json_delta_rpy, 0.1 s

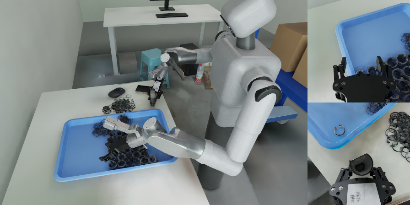R 371 -221 53, 35 62 -70, 87 -50 0, 34. L 572 232 120, 82 -9 -56, -14 -99 -4, 70. Camera 382 789 815, -1 -79 -62, -100 2 0

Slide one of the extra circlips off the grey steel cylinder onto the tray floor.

{"right": {"position": {"x": 0.4, "y": -0.1, "z": 5.8}, "rotation": {"roll": -0.1, "pitch": -0.1, "yaw": -0.1}, "grip": 0.45}}
